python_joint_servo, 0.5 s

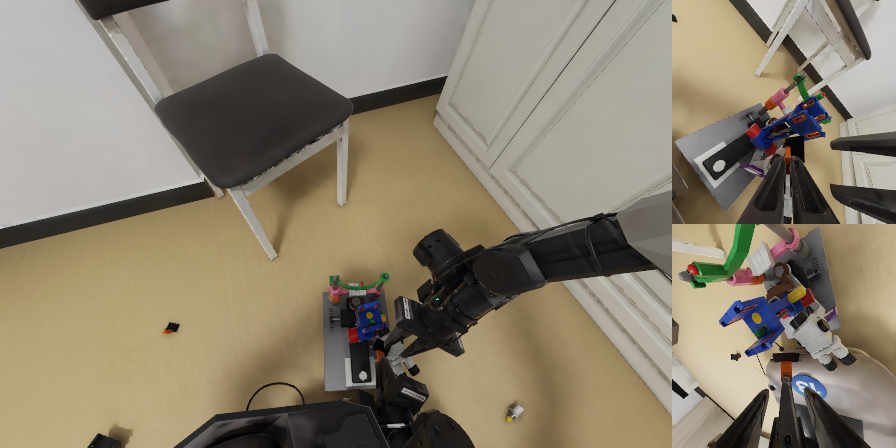R joints 30 122 -75 22 24 42, 267 -67 336, -35 51 -79, -35 -85 -40, 33. L joints -67 148 -59 -62 65 -84, 240 -42 304, 77 -1 -64, 54 -52 66, 5. Camera 230 40 823, 51 0 -86, -1 -100 0
right.servo_j([0.532, 2.128, -1.313, 0.384, 0.412, 0.730])
right.gripper.move(0.033)
left.servo_j([-1.172, 2.581, -1.033, -1.087, 1.127, -1.458])
left.gripper.move(0.005)

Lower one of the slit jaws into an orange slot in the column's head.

right.servo_j([0.562, 2.196, -1.299, 0.302, 0.404, 0.748])
right.gripper.move(0.032)
left.servo_j([-1.172, 2.581, -1.034, -1.086, 1.128, -1.458])
left.gripper.move(0.000)
